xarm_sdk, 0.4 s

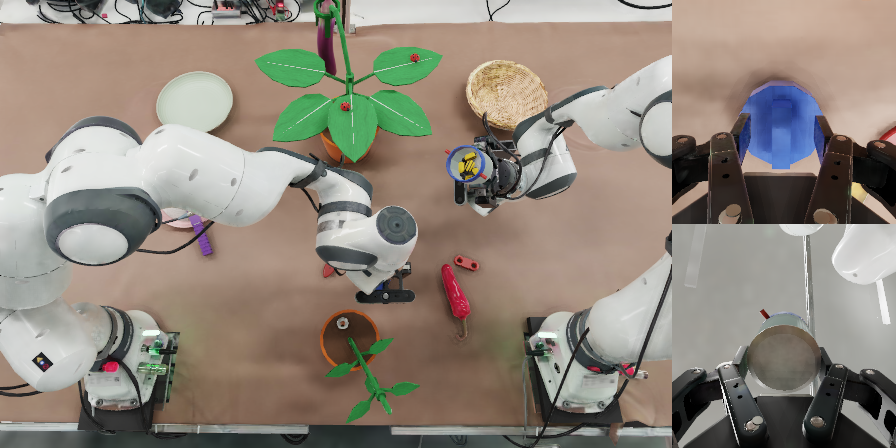R 277 -231 376, -27 56 78, -94 0 -33, 65. L 146 -70 59, -4 1 -100, -3 100 1, 49. Camera -84 17 1053, 35 1 -94, 0 -100 -1
right.set_servo_cartesian([277.3, -231.2, 376.4, -22.9, 32.2, 77.3])
right.set_gripper_position(645)
left.set_servo_cartesian([145.8, -70.1, 58.5, 179.2, -2.4, -178.0])
left.set_gripper_position(486)

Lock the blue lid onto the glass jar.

right.set_servo_cartesian([277.2, -231.3, 376.4, -22.9, 32.2, 77.3])
right.set_gripper_position(243)
left.set_servo_cartesian([151.5, -72.9, 45.2, 179.5, 0.1, -179.0])
left.set_gripper_position(483)
